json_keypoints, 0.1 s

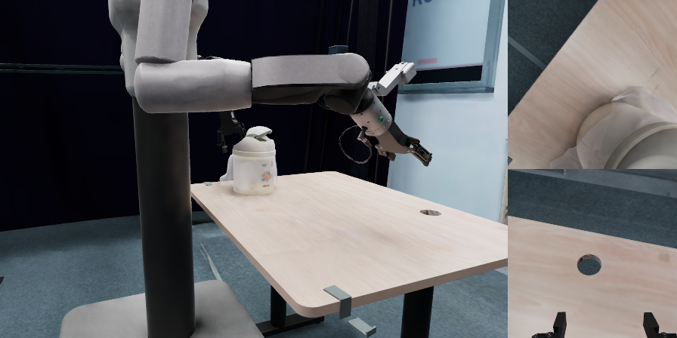R 458 -328 161, 78 20 -59, 24 -97 -1, 70. L 241 177 136, 16 -20 -97, 62 -74 26, 70. Camera -142 -906 290, 38 91 -20, 92 -38 0
{"right": {"points": [364.1, -352.1, 231.4, 447.5, -284.4, 161.4, 468.9, -372.3, 160.4]}, "left": {"points": [221.1, 201.0, 252.0, 268.8, 143.6, 147.7, 212.6, 210.4, 124.3]}}

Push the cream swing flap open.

{"left": {"points": [225.2, 194.3, 232.0, 275.4, 133.6, 130.8, 219.7, 199.6, 104.0]}}
